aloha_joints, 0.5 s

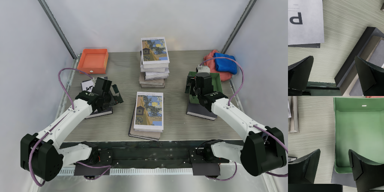R joints 15 71 44 -10 17 13, 348 -253 141, 81 -9 -58, -10 -99 1, 62. L joints -23 70 51 -40 -11 -42, 266 206 123, 53 -3 -85, 33 -91 24, 93. Camera -112 24 853, 50 1 -87, -1 -100 -2
[-0.404, 1.215, 0.883, -0.694, -0.186, -0.737, 1.00, 0.263, 1.246, 0.765, -0.173, 0.298, 0.223, 0.66]

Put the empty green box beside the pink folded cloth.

[-0.404, 1.215, 0.883, -0.694, -0.186, -0.737, 1.00, 0.242, 1.308, 0.730, -0.012, 0.271, 0.194, 0.47]
